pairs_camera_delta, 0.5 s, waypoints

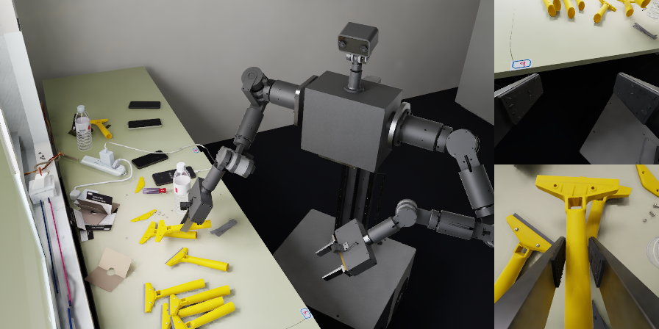R -217 213 1795, -48 78 39, -15 -52 84, 24. L 245 318 1628, -75 55 38, -12 -67 73, 86. Base. Camera 1258, 0 -83 -56

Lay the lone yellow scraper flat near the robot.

R: position x=+113 y=-35 z=+71 rotation rx=-3.5 ry=-0.9 rz=-1.0 grip=-11 | L: position x=+0 y=+0 z=+0 rotation rx=+0.0 ry=+0.0 rz=-0.1 | base forward=+0 left=+0 turn_left=+0.0
